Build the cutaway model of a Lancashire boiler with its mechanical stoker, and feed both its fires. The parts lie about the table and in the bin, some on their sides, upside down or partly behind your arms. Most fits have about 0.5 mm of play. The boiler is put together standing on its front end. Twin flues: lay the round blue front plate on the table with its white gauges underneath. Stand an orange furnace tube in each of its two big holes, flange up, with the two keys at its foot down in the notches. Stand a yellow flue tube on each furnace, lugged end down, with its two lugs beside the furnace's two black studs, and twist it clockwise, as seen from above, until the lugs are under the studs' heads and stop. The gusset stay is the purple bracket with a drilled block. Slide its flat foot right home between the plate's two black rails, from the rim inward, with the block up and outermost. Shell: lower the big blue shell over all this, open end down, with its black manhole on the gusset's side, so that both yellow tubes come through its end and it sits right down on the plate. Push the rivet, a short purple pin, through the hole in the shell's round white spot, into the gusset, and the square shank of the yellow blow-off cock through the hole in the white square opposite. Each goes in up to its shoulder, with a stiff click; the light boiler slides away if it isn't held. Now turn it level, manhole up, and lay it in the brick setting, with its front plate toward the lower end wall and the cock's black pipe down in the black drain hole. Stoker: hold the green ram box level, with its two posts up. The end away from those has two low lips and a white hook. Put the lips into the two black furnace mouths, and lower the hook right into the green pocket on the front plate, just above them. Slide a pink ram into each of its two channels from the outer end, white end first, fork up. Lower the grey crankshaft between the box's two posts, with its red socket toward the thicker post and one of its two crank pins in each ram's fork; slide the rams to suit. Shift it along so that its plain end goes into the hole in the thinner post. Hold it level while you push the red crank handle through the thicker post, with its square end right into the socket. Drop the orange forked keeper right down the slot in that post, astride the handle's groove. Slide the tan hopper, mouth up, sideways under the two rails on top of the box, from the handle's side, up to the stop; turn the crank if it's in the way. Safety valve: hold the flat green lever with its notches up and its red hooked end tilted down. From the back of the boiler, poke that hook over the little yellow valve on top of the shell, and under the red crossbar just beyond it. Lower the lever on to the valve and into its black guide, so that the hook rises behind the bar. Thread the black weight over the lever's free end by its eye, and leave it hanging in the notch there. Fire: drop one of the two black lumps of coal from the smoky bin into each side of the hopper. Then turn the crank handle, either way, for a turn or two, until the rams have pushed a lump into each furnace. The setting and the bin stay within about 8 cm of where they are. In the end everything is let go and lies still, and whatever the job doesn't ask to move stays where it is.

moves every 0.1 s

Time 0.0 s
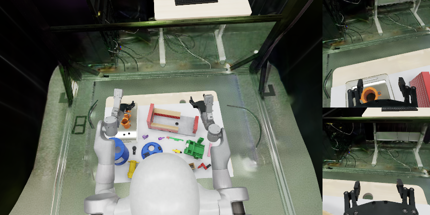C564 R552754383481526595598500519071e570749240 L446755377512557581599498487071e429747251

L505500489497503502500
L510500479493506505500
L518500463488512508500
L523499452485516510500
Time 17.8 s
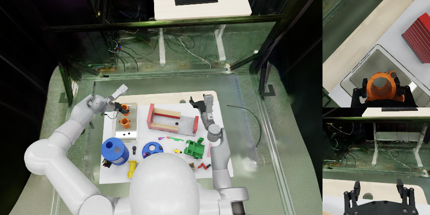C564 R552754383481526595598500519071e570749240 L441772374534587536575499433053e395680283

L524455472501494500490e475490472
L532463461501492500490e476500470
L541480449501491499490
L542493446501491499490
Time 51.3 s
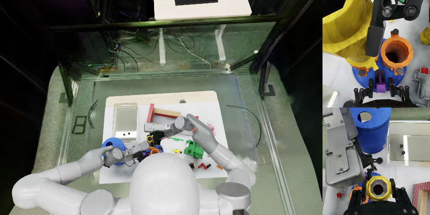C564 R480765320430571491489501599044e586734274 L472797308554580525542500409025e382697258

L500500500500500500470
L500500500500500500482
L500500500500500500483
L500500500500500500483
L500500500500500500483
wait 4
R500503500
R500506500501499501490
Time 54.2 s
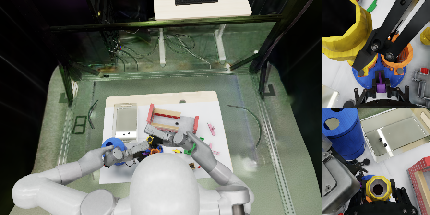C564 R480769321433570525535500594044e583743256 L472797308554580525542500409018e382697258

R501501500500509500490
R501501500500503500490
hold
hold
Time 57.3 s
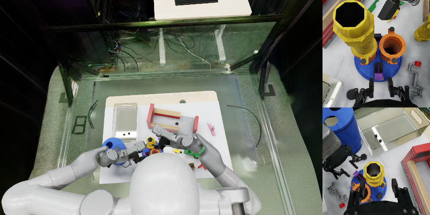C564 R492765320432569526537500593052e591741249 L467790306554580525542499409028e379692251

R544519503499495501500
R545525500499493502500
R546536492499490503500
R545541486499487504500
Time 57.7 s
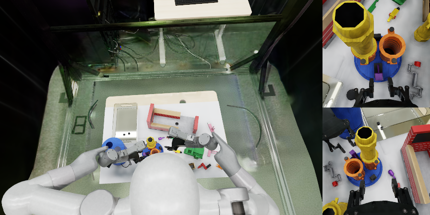C564 R508775318426565517523501597052e604733242 L468790306554580525542499409028e379692251

R544544477499484504500
R543542473499483504500
R540532469499481505500
R538522468499480506500
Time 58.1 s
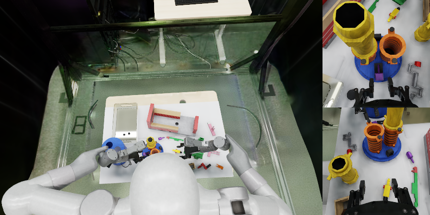C564 R524788307419558495495502600052e611727240 L468790306554580525542500409028e379692252

R509513465499479507500
R482508463499479507500e496503520
R470503469500482507500e496503522
R477502478500487504500
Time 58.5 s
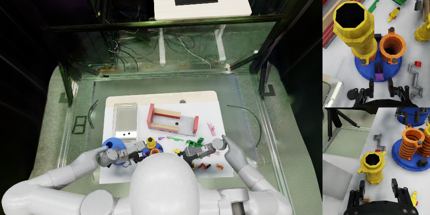C564 R519791293419551472468501595052e611727245 L467790306554580525542500409028e379692252

R487501490500493502500
R494500497
hold
hold
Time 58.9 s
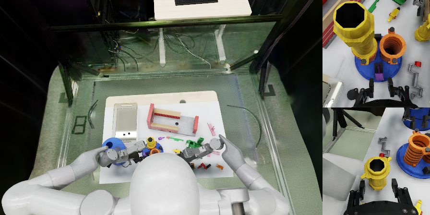C564 R517791291419550469464501593052e609728247 L467790306554580525542500409028e379692252

hold
R493503497
R489506495
R488506495
R490505495499501501500e503495508
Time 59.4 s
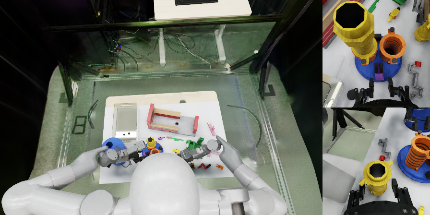C564 R513793290419549469465500594052e608729247 L467790306554580525542500409028e379692252

R492504496e505493510
R497505497
R495504499
R494504499
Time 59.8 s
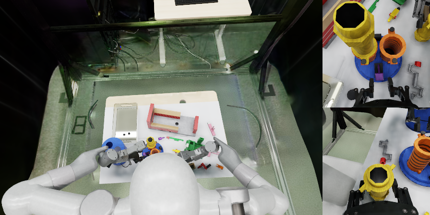C564 R511795289419549469465501594052e609728249 L467790306554580525542500409028e379692252

R493504498e501498506
R496503499e502497506
hold
hold
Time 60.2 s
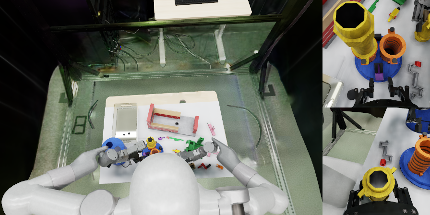C564 R510795288419549469465501594052e609728251 L467790306554580525542500409028e379692252

hold
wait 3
R501500500500500500460
R501500500500500500460
R500500500500500500460
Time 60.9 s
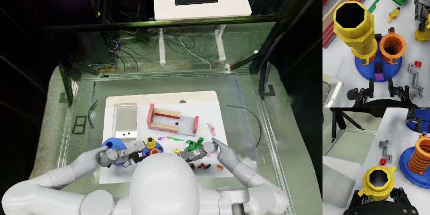C564 R510795288418549469465501594037e609728251 L467790306554580525542500409028e379692252

R500500500500500500464
R500500500500500500464
R500500500500500500464
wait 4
R500490500 L501489502501502501533
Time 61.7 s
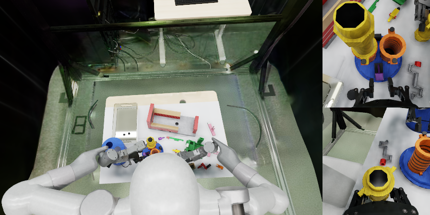C564 R510795288419549469465501594037e609727251 L467789306554581525542500409033e379691251

R500479500 L502478503502504501533
R501473503503499501490 L505462506504506501523
R503472504506498502490 L505454508504507502505
R507470510514495505490 L507444510505508502500
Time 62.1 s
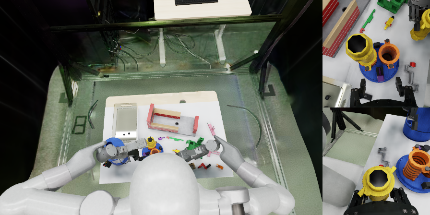C564 R511785290418549470463493592037e613723251 L469775308554581523533504406060e378687249

R509468515520493508490e515479503 L506440511506509502500
R512466518524492509490e515478502 L507436511507510502500
R513463519526491509490 L507435512507510502500
R513462520527491510490 L508434513508511502500
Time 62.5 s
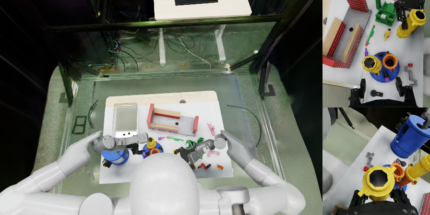C564 R515770297414546476456458579037e618715251 L472750311554581521519512403060e377681249

R513462521527492510490 L509433514508511502500
R513465520526492510490 L513448518511517504500
R512467519526491510490 L517463523513522505500e510497533
R508475519527492509490 L519482523513525506500e513501538
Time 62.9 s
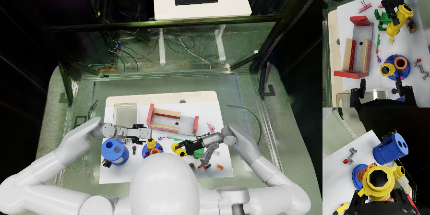C564 R519756305411541482456425550037e620712250 L477732319554582520491529405060e380678258

R505481520528493509490 L521493523513525506500
R500488517526494509490 L520502522512525506500
R498492517525495509490 L520505522513526506500
R497495515524495508490 L519509522512525506500
